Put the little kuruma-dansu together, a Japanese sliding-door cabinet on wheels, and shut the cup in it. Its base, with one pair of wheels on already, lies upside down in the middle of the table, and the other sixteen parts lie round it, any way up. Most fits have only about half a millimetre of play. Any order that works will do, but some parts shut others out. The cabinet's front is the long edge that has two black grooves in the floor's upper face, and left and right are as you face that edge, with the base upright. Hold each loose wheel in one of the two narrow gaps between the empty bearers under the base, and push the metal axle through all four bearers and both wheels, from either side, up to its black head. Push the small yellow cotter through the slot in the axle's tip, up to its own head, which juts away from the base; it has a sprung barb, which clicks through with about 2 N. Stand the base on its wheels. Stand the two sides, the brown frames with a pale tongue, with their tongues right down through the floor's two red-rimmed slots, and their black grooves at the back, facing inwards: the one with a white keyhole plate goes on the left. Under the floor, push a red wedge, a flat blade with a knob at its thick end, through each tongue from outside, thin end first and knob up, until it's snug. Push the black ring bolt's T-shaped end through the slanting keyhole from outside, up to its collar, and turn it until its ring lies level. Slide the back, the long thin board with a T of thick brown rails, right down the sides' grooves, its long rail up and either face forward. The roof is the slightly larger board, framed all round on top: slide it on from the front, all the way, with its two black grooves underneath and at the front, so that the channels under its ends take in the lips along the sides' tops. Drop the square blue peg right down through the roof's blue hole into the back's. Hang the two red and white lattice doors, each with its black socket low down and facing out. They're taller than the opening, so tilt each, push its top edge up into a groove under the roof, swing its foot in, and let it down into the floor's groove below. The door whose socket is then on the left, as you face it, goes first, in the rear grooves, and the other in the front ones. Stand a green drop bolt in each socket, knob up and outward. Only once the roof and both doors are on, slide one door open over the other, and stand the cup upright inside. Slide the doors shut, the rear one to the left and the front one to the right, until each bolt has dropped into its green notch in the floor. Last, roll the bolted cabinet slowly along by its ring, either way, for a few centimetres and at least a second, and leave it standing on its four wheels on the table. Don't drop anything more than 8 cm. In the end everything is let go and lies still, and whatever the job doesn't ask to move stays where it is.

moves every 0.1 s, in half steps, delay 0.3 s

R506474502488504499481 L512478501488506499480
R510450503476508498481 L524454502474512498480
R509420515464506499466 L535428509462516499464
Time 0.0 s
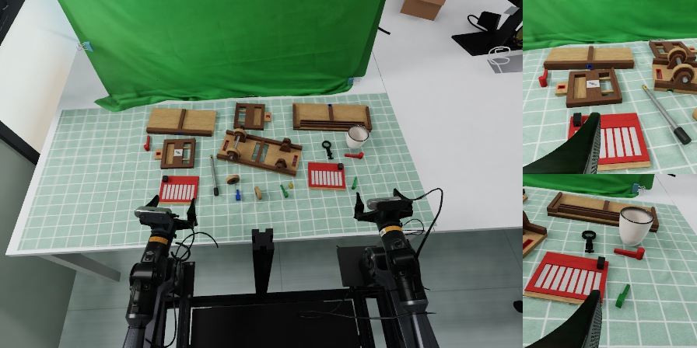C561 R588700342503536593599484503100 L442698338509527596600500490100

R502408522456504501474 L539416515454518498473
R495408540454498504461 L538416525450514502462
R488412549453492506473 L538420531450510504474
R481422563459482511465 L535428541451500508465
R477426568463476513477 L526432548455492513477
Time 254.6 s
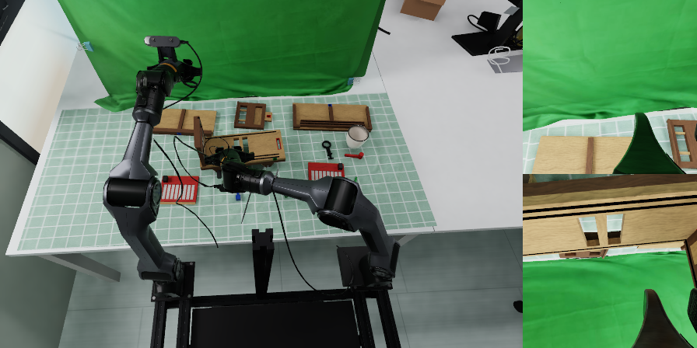C561 R483697381487564576401490492025 L451657429506554584600497494038

R654498504477546516500 L558598531488500501500
R652498500476548520500 L554604524488502503500
R651498492476552524500 L551606516486502503500
R650498486476554528500 L551612512486502505500
R646498477475558532500 L550616508486504505500
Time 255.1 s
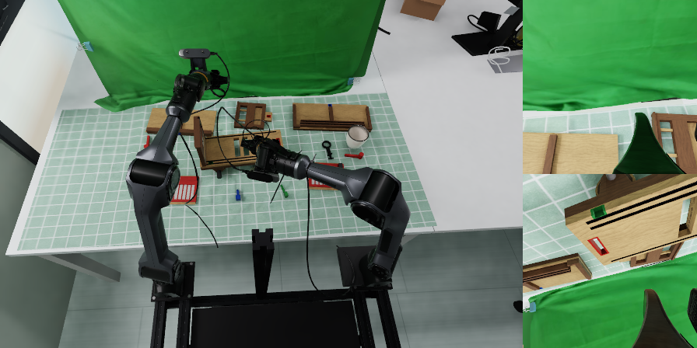C561 R509696383498573568404481518025 L464677436507561579600495494038

R643498471477560534500 L550618504485504507500
R631496466479562538500 L546616504487504507500
R623496461481562541500 L544614501487504507500
R609494460485562543500 L535596509492504505500
R598492457487560543500 L529580514494502504500
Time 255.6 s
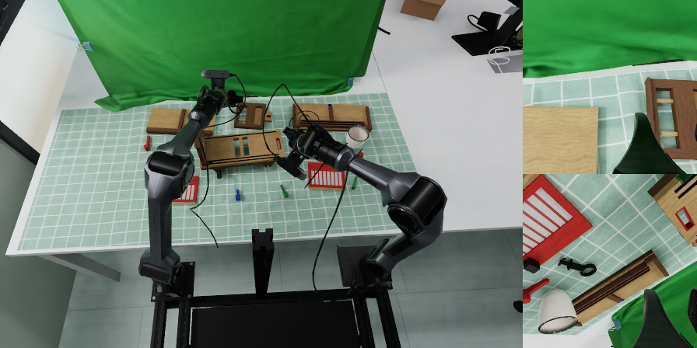C561 R540693380504584554427466559025 L475706437507573568600497493038

R583488458488560545500 L517538515
R575486460490560547500 L509502513506502502500
R569486461494560548500 L505482510508502501500
R563488461494560548500 L505478510508502501500
R555488464496558548500 L505478510508502501500
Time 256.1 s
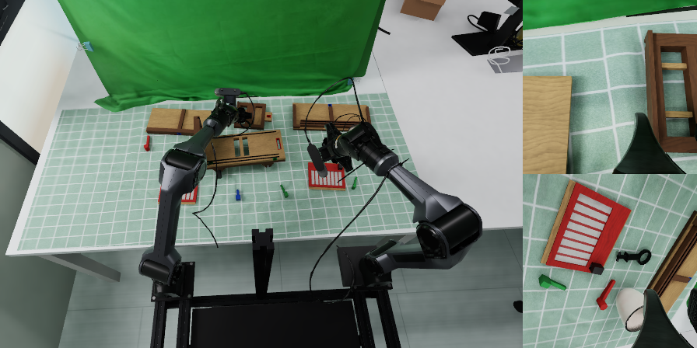C561 R558690373499588547465455582025 L479724436505579561600499493038

R549488468496558550500 L505478510508502501500
R544490469498558550500 L503482508506502500500
R540490473500558550500 L504486504
R536492477500558550500 L502490502
R534490481502558550500 L502492502
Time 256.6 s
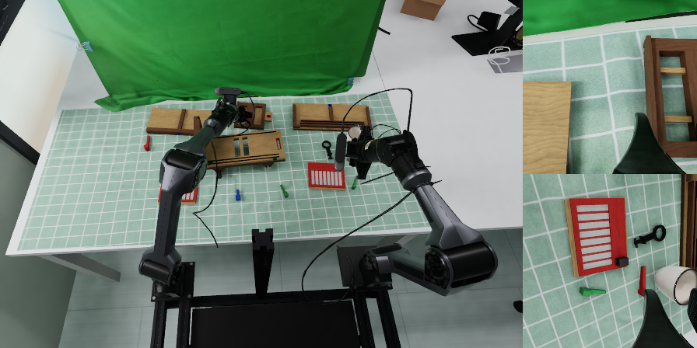C561 R570686366489587548515453587025 L480723437505578563600499492038

R533490485502558552500 L500494500
R533490489504558552500 L500496500
R535490493504558552500
R534490497504558552500
R536490499506554549500
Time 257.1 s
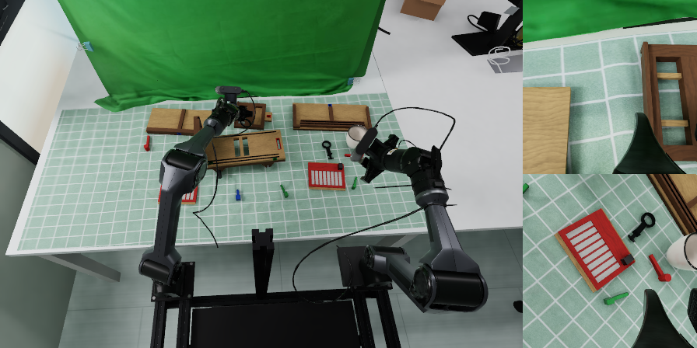C561 R578683362481580557566467568025 L480722438506577564600499492038

R534490501506550547500
R532492502507544541500
R528494502505538537500
R518498501504524524500
R508500499501512512500
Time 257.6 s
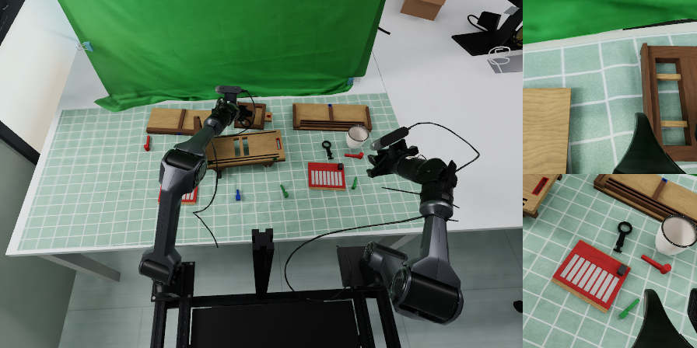C561 R586680363480570568592490538025 L480722438506577564600499492038

R502504496500506506500
R500504496500504504500
R500506496
R500506496
R502504498
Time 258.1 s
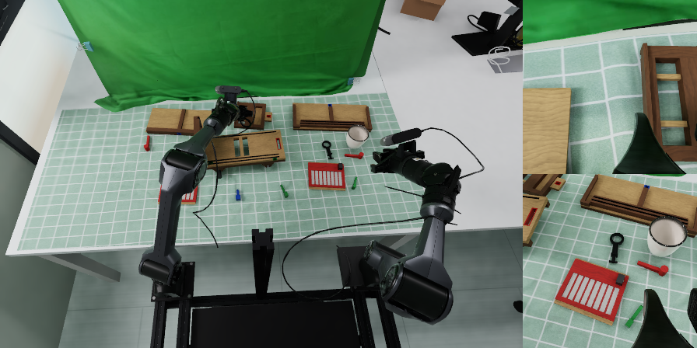C561 R588679363480567572596497529025 L480722438506577564600499492038

hold
hold
hold
hold
L501514512
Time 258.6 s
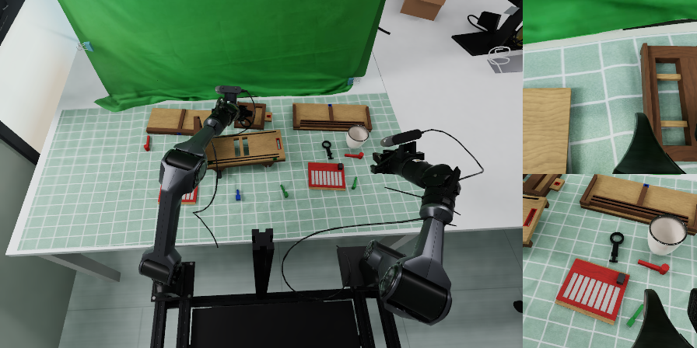C561 R588680363480567572596499528025 L480722438506577564600499492038

L502526522
L504538532
L501546534
L498536522
L499534518
L495532518
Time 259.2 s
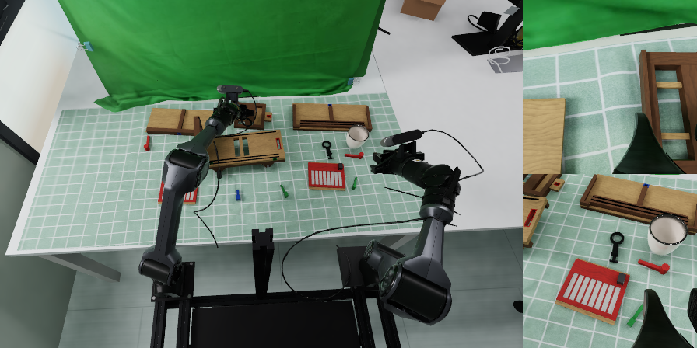C561 R588680363480567572596499528025 L482725442506576565600500491038

L495532518
L491528511
L489526509
L491524509
L491524509
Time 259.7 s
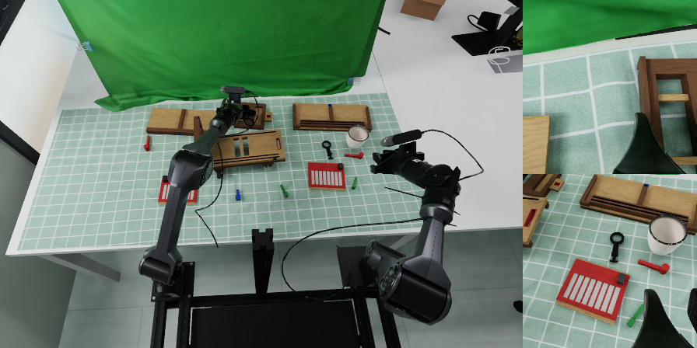C561 R588680363480567572596499528025 L483730446507575566599500490038

L491522507
L490520505
L490520505
L492518505
L492518503
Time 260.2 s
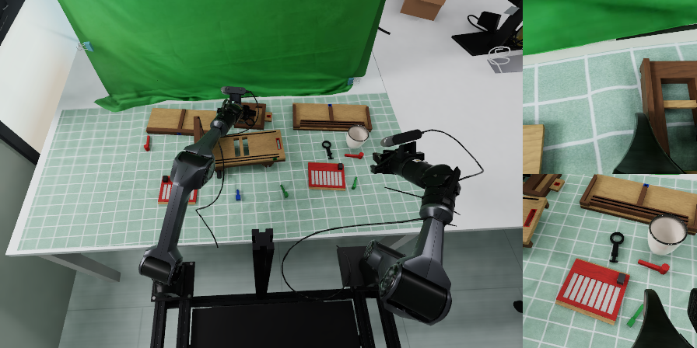C561 R588680363480567572596499528025 L483732448507575566599500490038

L490516501
L490514499
L490512497
L490512497
L490512497
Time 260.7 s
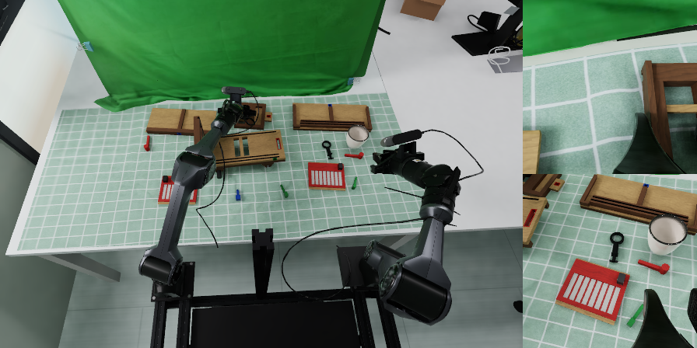C561 R588680363480567572596499528025 L483733449507575565599500490038

L492512499
L494508500
L498504500
hold
hold
hold
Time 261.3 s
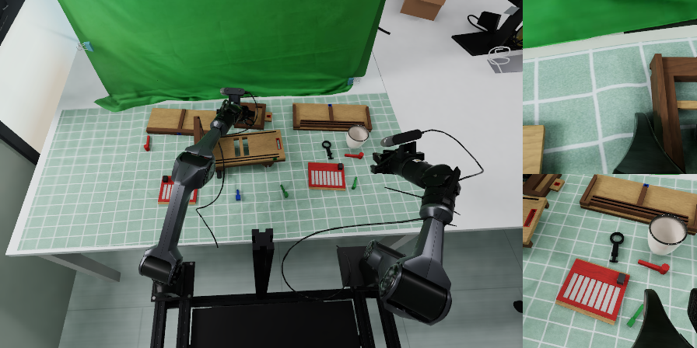C561 R588680363480567572596499528025 L482735449506577564600500491038

L500498500502502500461
L502498500502502500461
L502498500502500500477
L502496500502500500486
L502496500502500500486
L502498500502500498486
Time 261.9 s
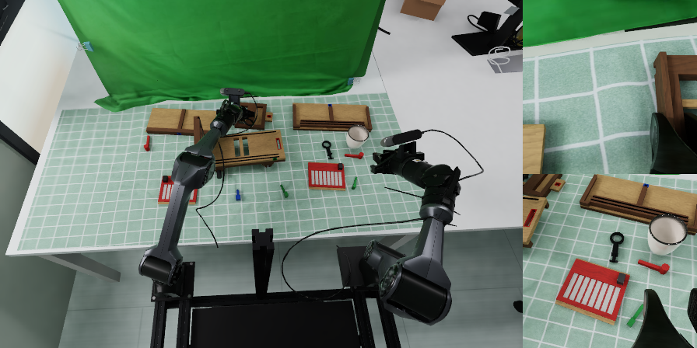C561 R588680363480567572596499528025 L482735449506577564600500491014

hold
hold
hold
hold
R486492501497484484500 L497470492
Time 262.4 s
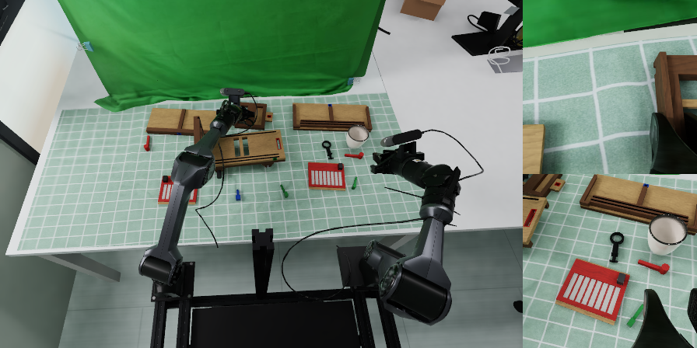C561 R588680363480567572596499528025 L482735449506576564600500491014

R474484502495466465500 L495442482
R468476504494454451500 L511412467499498490490
R470474504494452445500 L528390454500496480490
R472476504494452445506 L545394439494490467490
R474476504494452443506 L564410429491488459490
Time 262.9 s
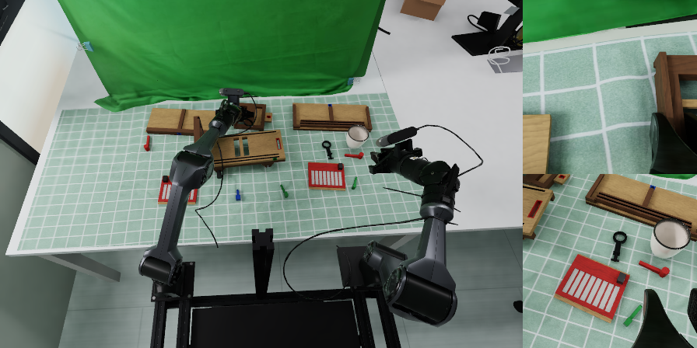C561 R585677363481569569590485540025 L481731446506577563600499492014

R475474508497454442505 L576428420486486453490
R477474510499454440500 L581438416484484449490
R477472512501458438500 L587440410480482444490
R479470514505458438500 L592436405479480440490
R477468518507460436500 L594432403475478436490
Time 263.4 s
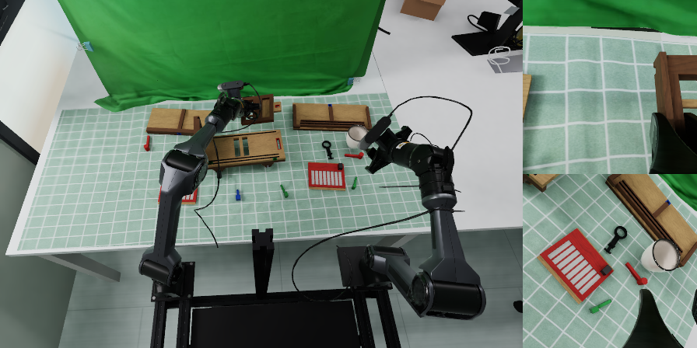C561 R578670365486576564559455566033 L492713432520577560596473502014

R476468522509462436500 L594432399473476434490
R472466522511464437506 L588432397469476435490
R468468524513464437506 L584434394467476435490
R462474523515466435500 L578434394465476437490
R458476523517466435500 L572436393463474439490
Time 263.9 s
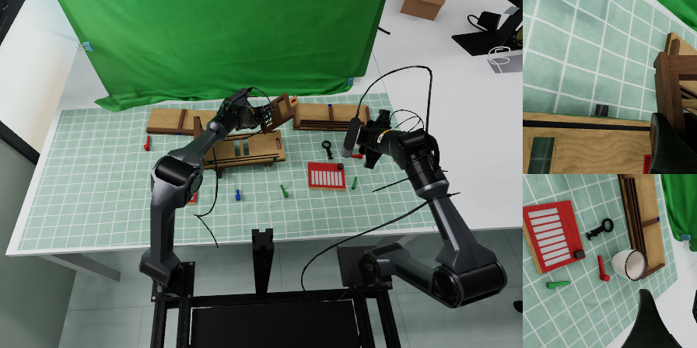C561 R572665368497576565518436575034 L508704413539576552579443524014

R454486519517468435500 L561442408464478447490
R451492516517468435500 L550448422469482454490
R447502510519468435500 L530464454482488471490
R443510506519468435500 L518476479493494483490
R440512503523468436500 L508482497499498492490
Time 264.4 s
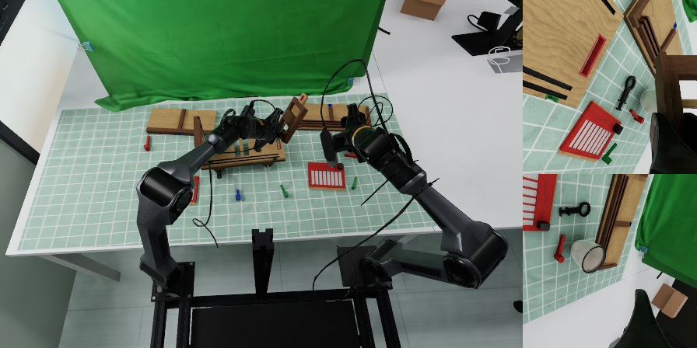C561 R561660372508566574468431565038 L522693392559569542546429553014

R434508501525468438500 L506484500
R426500498531466442500 L506486500
R418494498534464444500 L506486500
R425496506534468452500 L504486500
R434498517529472460500 L504488500
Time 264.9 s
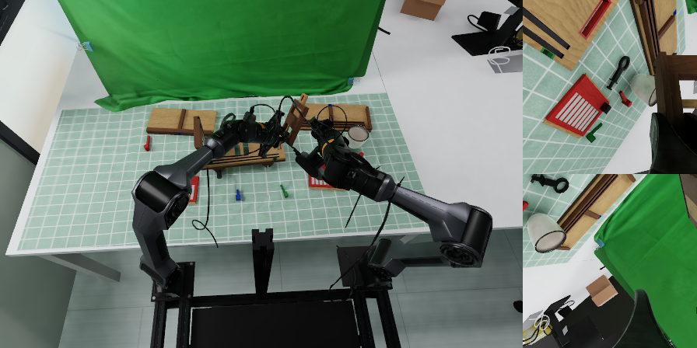C561 R546663372510550586426446541038 L524691388563567540537429560014

R461498517520484475500 L504490500
R477496510513490487500 L502494500
R488494503506496494500
R494496502504498496500
R496496502
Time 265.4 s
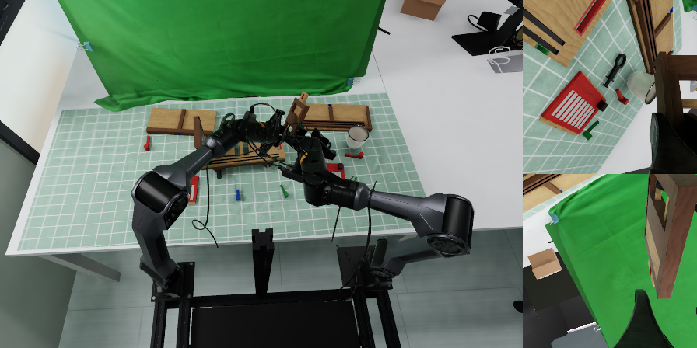C561 R534663374504534594408463517038 L524690388564566541536428560014

R496496502
R496496502
hold
hold
hold
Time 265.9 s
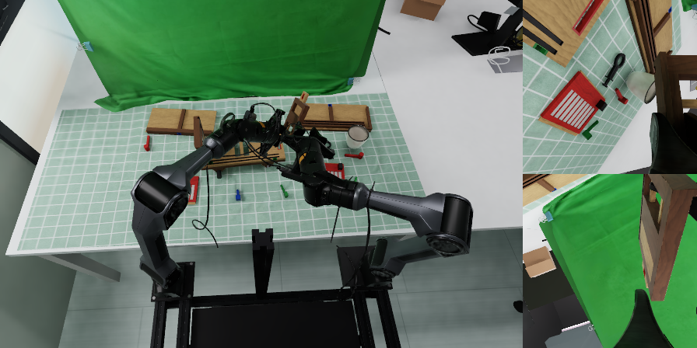C561 R533663374502532595408464514038 L524689388564565541536428559014

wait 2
R503502514
R502506528
R499510538
R495510542
R495508542
R495506538
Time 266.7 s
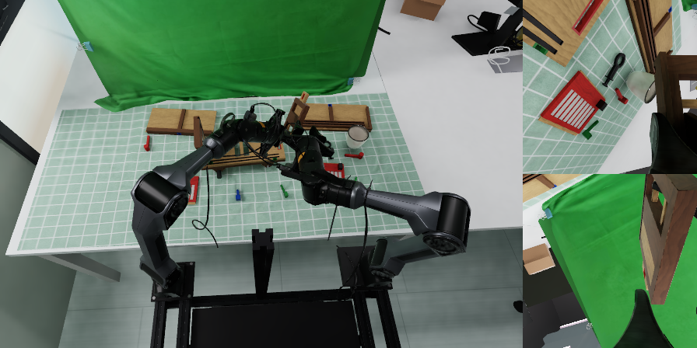C561 R533664376503531595407466515038 L524689388564565541536428559014

R496504532502496504500
R494502526
R494500522
R496502522
R497500516
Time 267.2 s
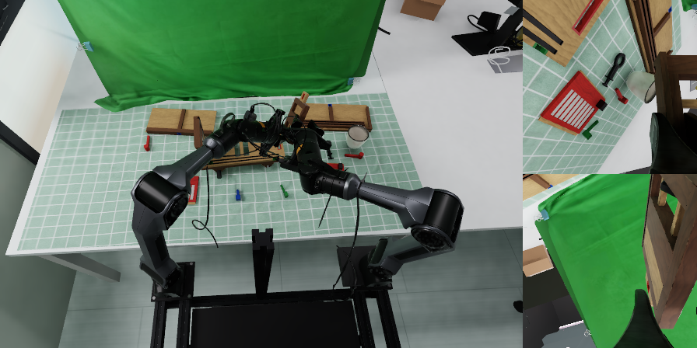C561 R533667384503531595407466514038 L524689388564565541536428559014

R497498514
R497498514
R497498514
R497498512
R497496508
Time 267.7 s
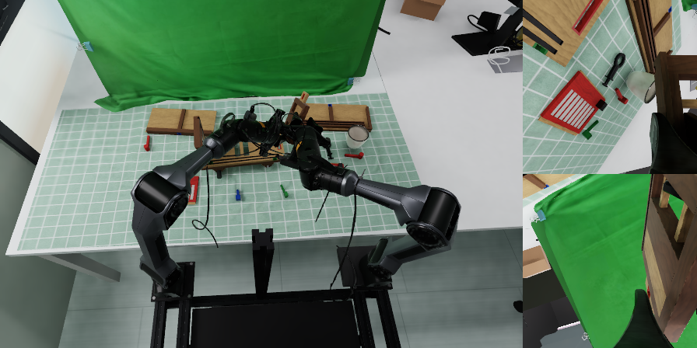C561 R533668386502531595407466513038 L524689388564565541536428559014

R498496506
R498494506
R498494506
R498496504
R498498502
hold
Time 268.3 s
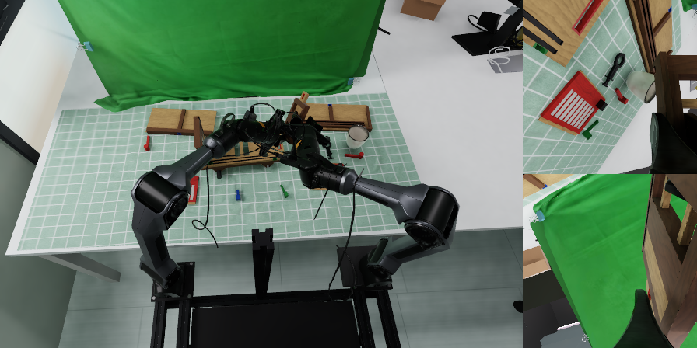C561 R532668388502531595407465513038 L524689388564565541536428559014

hold
hold
R500500500500500500462
R500500500500500500462
R500500500500500500477
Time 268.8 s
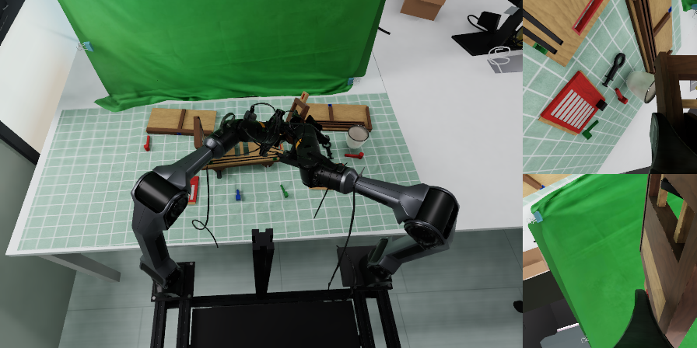C561 R532668388501531595407465513038 L524689388564565541536428559014

R500500500500500500487
R500500500500500500487
R500500500500500500487
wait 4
L500500500500500500514
L500500500500500500512
L500500500500500500509
L500504500
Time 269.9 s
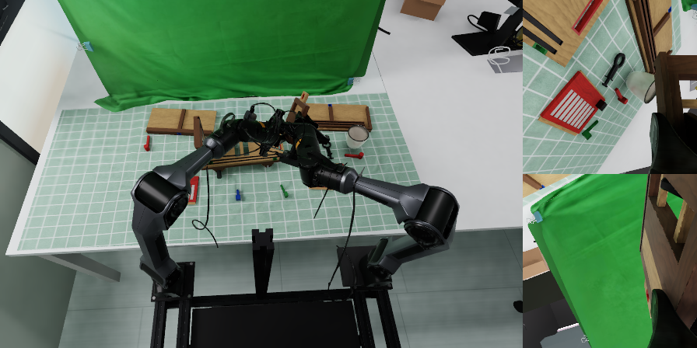C561 R532667388501531595407465513014 L524689388564565541536428559015

L500506500
L500506500
L500504500
L500506500
L500506500
L500506500
L500506498
L500506498
L500504500
L500504498
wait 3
L487490491
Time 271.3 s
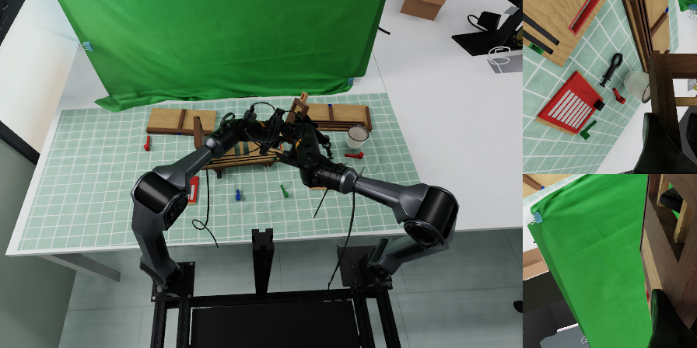C561 R532668388501531595407465513014 L525689388564565541536427559025

L473476482
L464464475
L458456475
L454458476
L452460474
L465474481
L479488490
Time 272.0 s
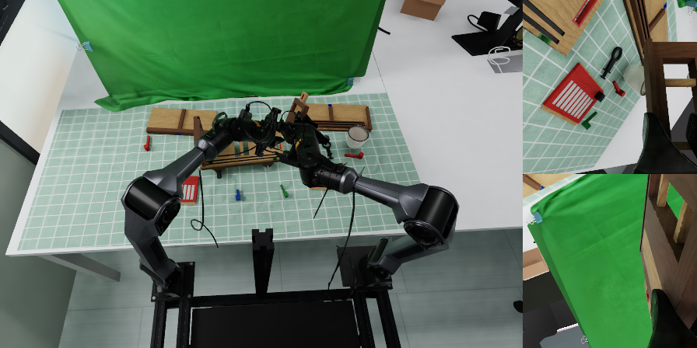C561 R532668388501531595407465513014 L521683384565564540536427559025

L488498497
L490500499
L490500499
L490500499
L492498499
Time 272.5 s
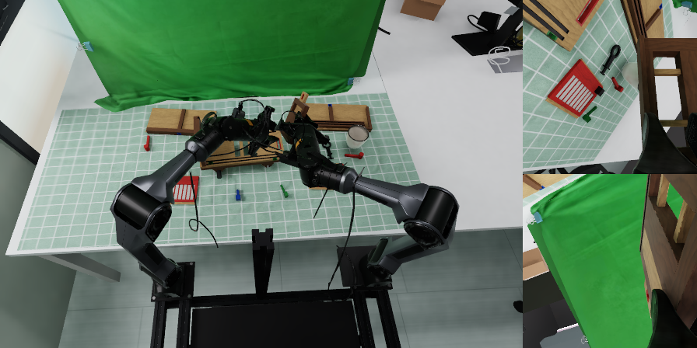C561 R532668388501531595407465513014 L517679382565564540536427559025

L494498500
hold
hold
hold
hold
R485522483484496519490 L468494504510502507500
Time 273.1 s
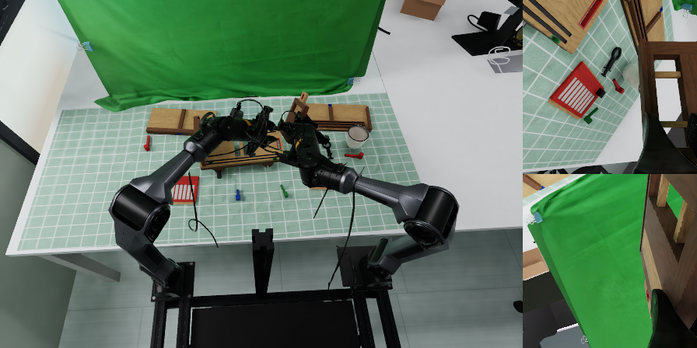C561 R532668388501531595407465513014 L516679382564565541536428559025

R473546466469492536490 L435488509515506513500
R454560448458486551490 L397484512526510522500
R441566439453484557490 L377486515532514529500
R429560434453484561490 L367488506536516533500
R425552432453486561490 L366490500535518535500
R421540430455488563490 L366492490535518537500
R419532430455490565490 L369494484535520539500
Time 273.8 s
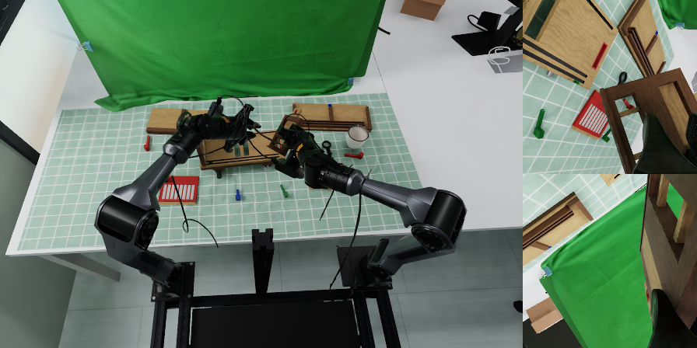C561 R526676381487549586418446519014 L497677384558566547548425546025

R415522429455492567490 L372498472535522543500
R411514429453492567490 L372500464534522547500
R411500433455494567490 L377502454534524551500
R412488439457496569490 L382504449534524553500
R419478454461502569490 L394508442532526555500
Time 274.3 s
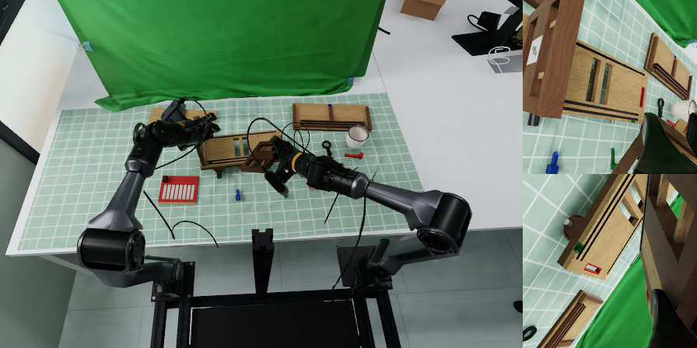C561 R513684368460562567444425536014 L467675381545568557572434521025

R424470468465508569490 L402510438530526556500
R437468489467518570490 L415512435528526558500
R445470506467524568490 L423514434525526560500
R451472512465526567490 L441514439520524554500
R453472514463526567490 L454514448516522547500
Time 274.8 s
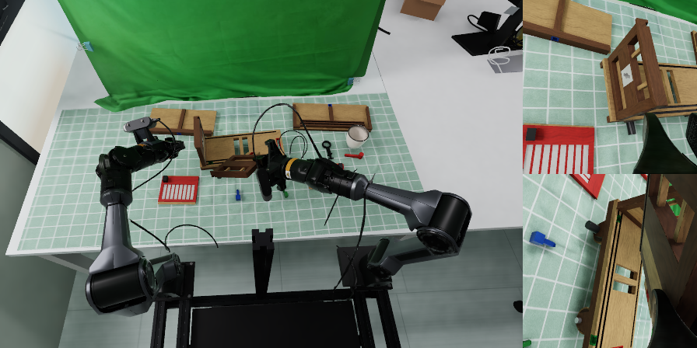C561 R498682359434554552484423561014 L440677367527568568595470493025

R462476523463530567490 L476508470510514529500
R469480532465532565490 L493502489507508513500
R488488549467540562490
R503496562470548556490 L506496504
R526508574474556550490 L506496504
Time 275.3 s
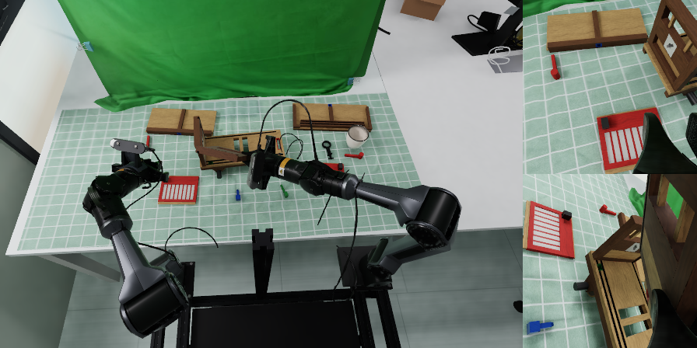C561 R490679362425540553523440576014 L430680357515568572598500480025

R542520579477560542490 L506496504
R558532579479564536490 L504498502
R567540573479566535490
R581550568482568531490
R592558561484570527490
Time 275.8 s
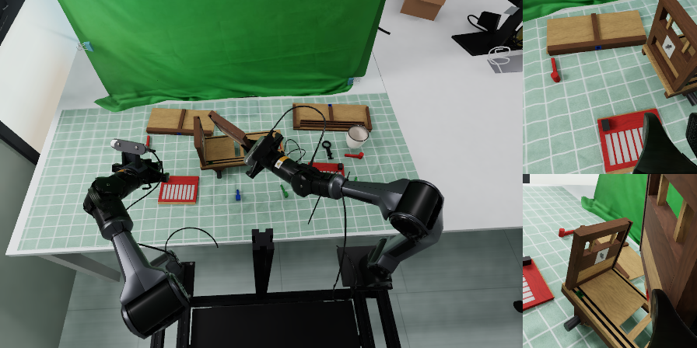C561 R493681374435529571565472571014 L430680357515567573598501479025

R600568550486570523490
R607574542486572519490
R596572528491560511490
R581568516493548508490
R552542506500530502490
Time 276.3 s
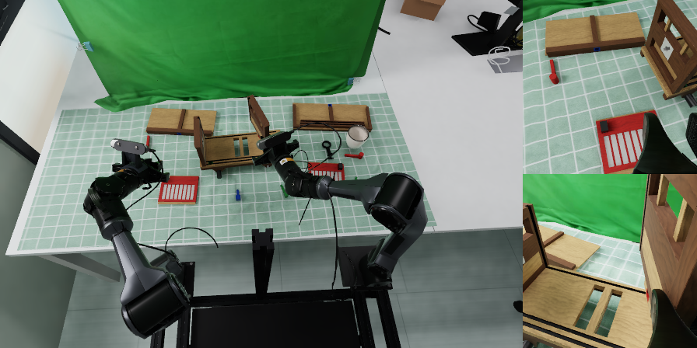C561 R509692387467532589593495536014 L430679357516566573598500479025

R530520502502516500490
R516504501504508498490
R512500501504506496490
R510500499504506496490
R510498499504506496490
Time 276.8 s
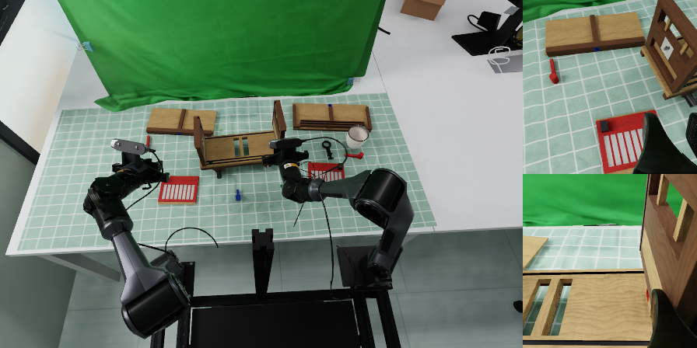C561 R519703390487535593599502513014 L430680357516566573598500479025

R510500499504504496490
R506500498
hold
hold
hold
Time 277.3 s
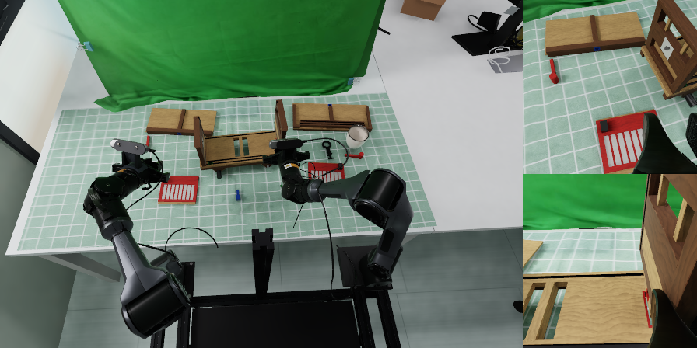C561 R521702390490534594599501511014 L430680357516566573598500479025

hold
R500506500
R500512500
R498512500498498498490
R498508500
R496506500
R496508500
